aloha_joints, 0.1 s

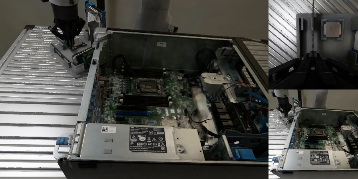R joints -20 0 -15 -164 -22 165 51, 296 -198 76, -3 -9 -100, -94 34 -1, 3. Camera 722 256 465, -64 -27 -72, -46 88 8
[-0.357, 0.005, -0.255, -2.868, -0.381, 2.886, 0.888, 0.03]

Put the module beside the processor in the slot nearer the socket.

[-0.364, 0.012, -0.254, -2.866, -0.383, 2.891, 0.888, 0.01]
